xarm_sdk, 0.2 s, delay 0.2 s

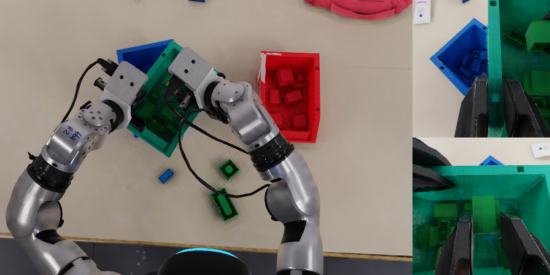R 393 88 176, 35 71 -61, 89 -46 -2, 22. L 383 152 166, 71 -29 -64, -46 -88 -12, 11. Camera 40 -7 1067, 28 3 -96, 11 -99 0
right.set_servo_cartesian([393.4, 87.5, 175.9, -178.1, -52.6, 61.4])
right.set_gripper_position(226)
left.set_servo_cartesian([383.0, 151.8, 166.2, -169.7, -49.2, -35.5])
left.set_gripper_position(115)

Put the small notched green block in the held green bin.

right.set_servo_cartesian([402.6, 90.8, 164.8, -179.5, -50.8, 62.0])
right.set_gripper_position(0)
left.set_servo_cartesian([382.9, 151.8, 166.2, -169.7, -49.2, -35.5])
left.set_gripper_position(0)
